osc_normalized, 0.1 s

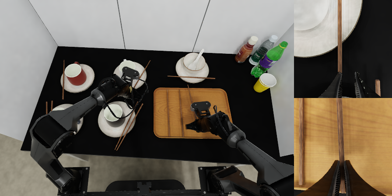R 218 -245 48, 25 1 -97, 11 -99 1, 5. L 370 66 67, 30 -12 -95, -42 -91 -2, 16. Camera -25 -16 832, 44 0 -90, 0 -100 0

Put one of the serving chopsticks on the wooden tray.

[-0.012, -0.001, -0.014, 0.005, -0.004, -0.026, 1.00, 0.010, 0.009, -0.011, 0.000, 0.000, 0.000, 0.68]
